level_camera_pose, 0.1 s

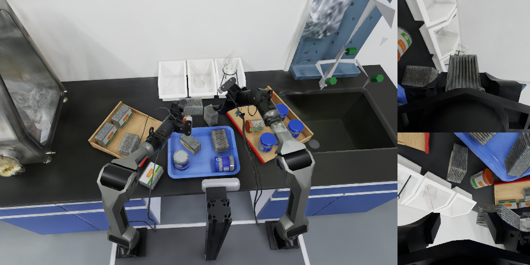R 93 785 677, -52 69 50, -66 5 -75, 72. L -75 811 667, 43 17 89, 6 -98 16, 45. Camera 1032, -1 83 55, 100 1 0
R523696419448569550434505425072 L481703417543517589506402516045

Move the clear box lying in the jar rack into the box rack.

R521699428456566560423506437072 L473705422533525591500404527028
